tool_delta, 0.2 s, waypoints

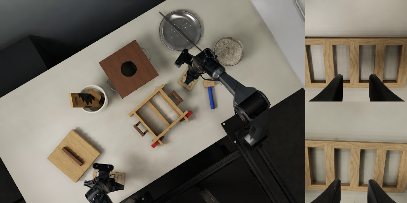R 192 1271 260, 0 100 0, 57 0 82, 26. L -190 1274 -223, 1 100 0, 99 -1 -11, 26. Camera 1331, 0 100 10, 100 0 0

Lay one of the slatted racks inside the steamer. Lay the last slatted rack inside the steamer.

R501500501500500500499 L500499503500500500499
